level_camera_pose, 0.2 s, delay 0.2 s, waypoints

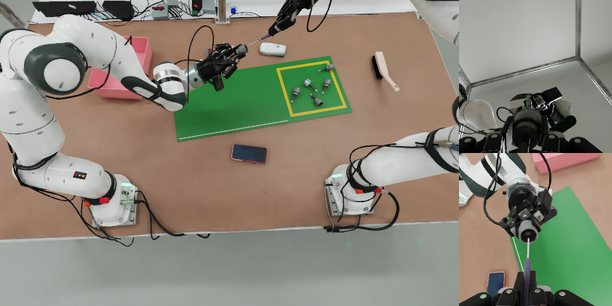R 148 573 612, -56 81 -14, 14 27 95, 10. L 46 654 601, 86 -49 15, -26 -15 95, 32. Camera 1018, 1 95 31, 100 -1 0
R537643403444581486514527595010 L511663400586451515474485595032

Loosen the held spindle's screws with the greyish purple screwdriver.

R537644403444581486513526596000 L511663400585450515474485595000
